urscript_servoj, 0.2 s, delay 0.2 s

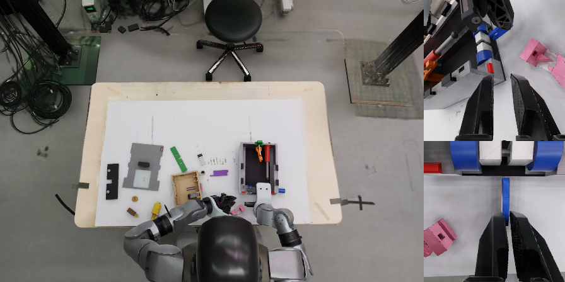R joints 0 -21 10 -21 76 67 -60, 177 -140 23, 31 -1 -95, -4 -100 0, 5. L joints -24 38 -63 -6 28 -2 -17, 181 -50 60, 24 -81 -53, -71 23 -66, 14. Camera 65 38 1115, 31 -1 -95, -1 -100 1
servoj([0.0069, -0.3695, 0.1803, -0.3696, 1.3230, 1.1627, -1.0515]) # right
rq_move(240) # right
servoj([-0.4155, 0.6697, -1.0957, -0.1053, 0.4880, -0.0358, -0.2975]) # left
rq_move(212) # left

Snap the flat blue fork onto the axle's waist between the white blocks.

servoj([-0.0328, -0.3551, 0.1712, -0.3365, 1.3377, 1.1705, -1.0720]) # right
rq_move(255) # right
rq_move(210) # left
